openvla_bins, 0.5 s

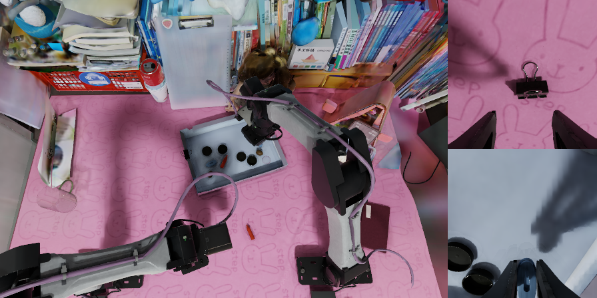R 108 -31 855, -2 36 93, 80 -56 23, 15. L -83 271 712, 0 37 93, 35 87 -34, 42. Camera 822, 0 -37 -93

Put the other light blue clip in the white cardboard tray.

128 128 129 128 128 128 0 128 130 128 128 128 131 117
